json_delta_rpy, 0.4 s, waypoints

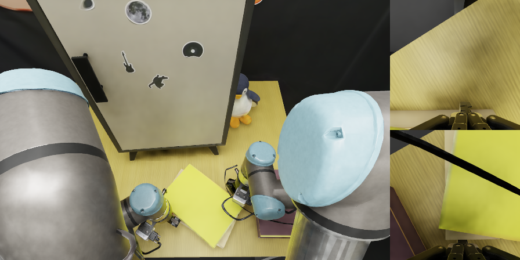R 346 -158 29, -10 6 -99, 51 86 0, 0. L 280 108 29, 8 -5 -100, 51 86 0, 0. Camera 83 -2 918, 53 1 -84, 1 -100 -1

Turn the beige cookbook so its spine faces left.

{"right": {"position": {"x": -27.4, "y": -4.8, "z": 0.9}, "rotation": {"roll": 0.5, "pitch": 0.3, "yaw": -12.1}}, "left": {"position": {"x": 32.8, "y": 1.3, "z": -0.4}, "rotation": {"roll": -0.4, "pitch": -0.1, "yaw": -12.2}}}
